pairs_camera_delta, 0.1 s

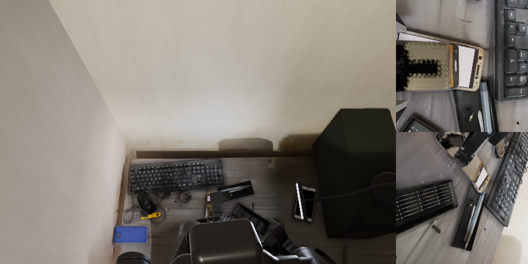R 254 394 1227, -46 -21 86, 77 -58 27, 107. L 76 367 1277, 0 10 100, 100 -8 1, 79. Camera 1336, -2 -44 -90

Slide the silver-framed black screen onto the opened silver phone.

R: position x=+0 y=+0 z=+0 | L: position x=-1 y=-6 z=+13 rotation rx=+0.2 ry=+0.2 rz=+0.6 grip=-2
